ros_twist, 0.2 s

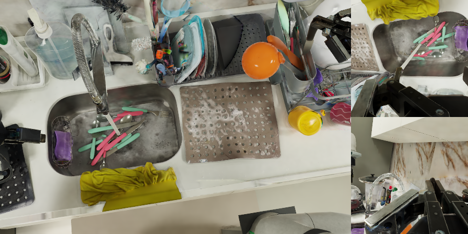R 440 -358 562, 42 89 17, 87 -45 19, 9. L 338 350 349, 9 -37 -92, 19 92 -35, 88. Camera 68 14 1203, 31 -5 -95, -15 -99 0

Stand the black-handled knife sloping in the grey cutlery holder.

right_twist: {linear: {x: 0.000, y: 0.013, z: -0.114}, angular: {x: -0.15, y: -0.02, z: 0.03}}
right_gripper: {position: 0.000}
left_twist: {linear: {x: 0.000, y: 0.000, z: 0.000}, angular: {x: 0.00, y: 0.00, z: 0.00}}
left_gripper: {position: 0.088}
